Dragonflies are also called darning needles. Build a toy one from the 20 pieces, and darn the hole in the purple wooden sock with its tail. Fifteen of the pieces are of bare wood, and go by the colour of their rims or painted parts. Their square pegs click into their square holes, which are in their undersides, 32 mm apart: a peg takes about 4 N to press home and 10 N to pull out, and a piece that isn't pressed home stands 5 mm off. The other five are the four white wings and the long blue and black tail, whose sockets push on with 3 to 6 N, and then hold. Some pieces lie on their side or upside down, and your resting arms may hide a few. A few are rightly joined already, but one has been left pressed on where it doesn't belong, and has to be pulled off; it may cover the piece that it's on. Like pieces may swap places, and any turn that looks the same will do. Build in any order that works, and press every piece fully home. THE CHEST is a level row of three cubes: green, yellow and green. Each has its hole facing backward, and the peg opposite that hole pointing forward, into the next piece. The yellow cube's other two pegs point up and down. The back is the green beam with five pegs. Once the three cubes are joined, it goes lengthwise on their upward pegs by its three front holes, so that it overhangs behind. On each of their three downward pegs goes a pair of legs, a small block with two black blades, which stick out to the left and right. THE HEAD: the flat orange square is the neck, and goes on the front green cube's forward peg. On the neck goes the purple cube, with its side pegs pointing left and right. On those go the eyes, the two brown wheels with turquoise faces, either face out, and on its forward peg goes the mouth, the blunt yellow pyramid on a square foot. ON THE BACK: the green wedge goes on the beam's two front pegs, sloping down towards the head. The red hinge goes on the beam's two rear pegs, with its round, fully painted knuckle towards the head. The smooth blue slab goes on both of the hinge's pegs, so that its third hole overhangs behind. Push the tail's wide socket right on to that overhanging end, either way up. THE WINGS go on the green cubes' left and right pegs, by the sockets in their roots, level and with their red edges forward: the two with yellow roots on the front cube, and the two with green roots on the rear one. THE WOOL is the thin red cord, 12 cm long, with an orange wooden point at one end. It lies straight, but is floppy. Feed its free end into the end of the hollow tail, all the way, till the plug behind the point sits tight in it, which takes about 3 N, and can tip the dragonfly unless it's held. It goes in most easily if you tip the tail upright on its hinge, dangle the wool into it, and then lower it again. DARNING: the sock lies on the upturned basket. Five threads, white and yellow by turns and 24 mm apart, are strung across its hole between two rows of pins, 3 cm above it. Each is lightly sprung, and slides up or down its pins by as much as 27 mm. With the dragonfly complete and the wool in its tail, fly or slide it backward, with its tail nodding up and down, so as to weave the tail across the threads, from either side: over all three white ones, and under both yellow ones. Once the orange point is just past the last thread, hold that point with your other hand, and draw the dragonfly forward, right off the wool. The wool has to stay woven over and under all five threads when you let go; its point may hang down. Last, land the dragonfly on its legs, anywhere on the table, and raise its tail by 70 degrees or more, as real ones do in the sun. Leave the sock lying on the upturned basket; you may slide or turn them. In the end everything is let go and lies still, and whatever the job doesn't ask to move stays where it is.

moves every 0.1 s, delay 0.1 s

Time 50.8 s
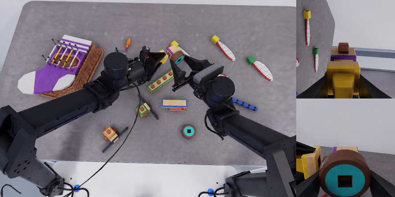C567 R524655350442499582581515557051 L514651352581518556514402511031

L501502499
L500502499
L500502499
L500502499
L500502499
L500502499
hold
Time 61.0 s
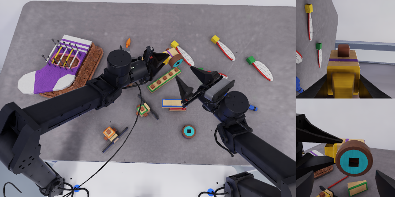C567 R529654336437499578577515562066 L515653350584523549521403509031

R508501505500505500500 L474512471501516521490
R508500505500505500500 L471515467501518524490
R508500505500505500500 L469515466501519526490
R508501505500505500500 L469515465500520526490
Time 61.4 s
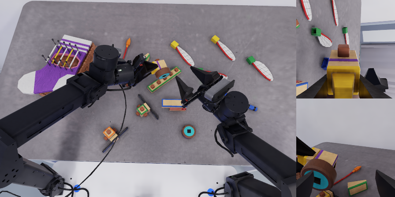C567 R529654336437499578577515562066 L505657341582546533548412501031

R508500505500505500500 L468516464500520526490
R508500505500505500500 L467516463500521526490
R508501505500505500500 L467515463500521525490
R508500505500505500500 L466514463500520525490
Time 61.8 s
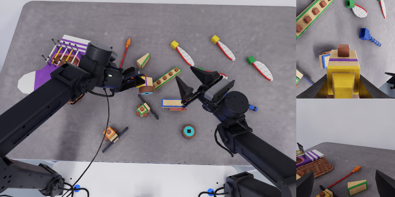C567 R529654336437499578577515562066 L492663327567573513574435483031

R508500505500505500500 L464514464501520526490
R508500505500505500500 L464513464501520526490
R508500505500505500500 L465512464500520525490
R508500505500505500500 L464511464500519525490
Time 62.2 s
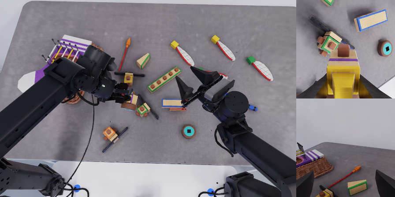C567 R529654336437499578577515562066 L482667317546589502584458465031

R507501504500504500500 L463511465500519525490
R504501503 L463511465500519526490
R502501501 L467510468499517523490
R502500501 L470508471499515520490
